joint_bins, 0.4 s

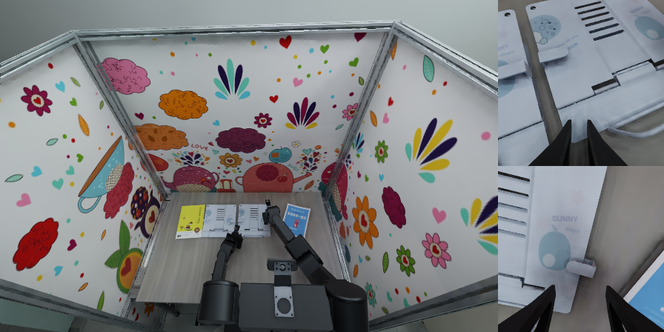R joints -37 -5 36 -65 -14 -22 88, 519 -3 62, 19 3 -98, 22 -98 2, 52. L joints 1 -14 -5 91 13 -16 -39, 445 193 16, 73 -28 -62, -37 -93 -2, 15. Camera -127 73 1254, 68 4 -73, 3 -100 -3

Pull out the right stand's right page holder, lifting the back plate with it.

118 128 139 140 116 98 126 134 128 128 128 128 128 128 128 42
